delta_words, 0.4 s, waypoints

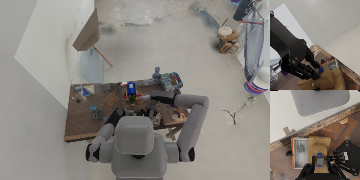R 109 1211 475, -4 99 -12, -95 0 31, 24. L 86 1254 500, 97 22 -1, -13 53 -84, 0. Camera 1292, -2 85 52, 100 3 0

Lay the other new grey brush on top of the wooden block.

R right 1 up 13 near 1 tipaway 0 close 1 L right 0
